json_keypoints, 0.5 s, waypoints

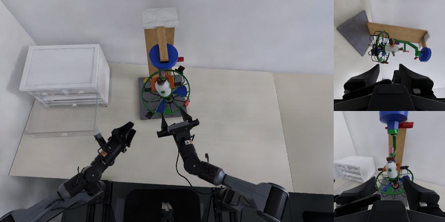R 291 -20 332, 92 37 -16, 37 -93 0, 70. L 230 139 291, 84 -52 -16, 22 5 97, 50. Camera -6 -3 1088, 37 0 -93, 6 -100 2
{"right": {"points": [181.0, -64.3, 351.2, 274.4, 21.3, 332.2, 307.7, -62.0, 331.8]}, "left": {"points": [128.7, 200.6, 310.4, 237.3, 140.5, 325.3, 222.1, 136.8, 257.2]}}

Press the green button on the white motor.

{"right": {"points": [177.3, -65.3, 352.2, 270.4, 20.6, 332.9, 303.9, -62.5, 332.6]}, "left": {"points": [128.0, 198.7, 304.0, 236.0, 136.8, 314.5, 218.4, 133.7, 247.2]}}
